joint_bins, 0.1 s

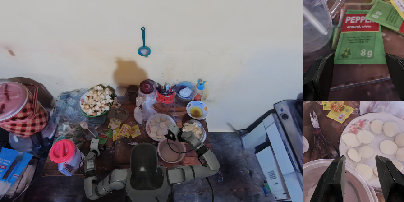R joints -26 -79 11 -26 67 41 28, 280 -126 139, 43 66 -62, 83 -55 0, 37. L joints 11 51 20 -2 -36 27 -25, 271 323 9, 81 -14 -57, -17 -99 0, 65. Camera -166 -8 1190, 55 -2 -83, -3 -100 1

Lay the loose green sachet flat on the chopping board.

128 128 128 128 128 128 128 118 138 124 134 122 127 126 128 175
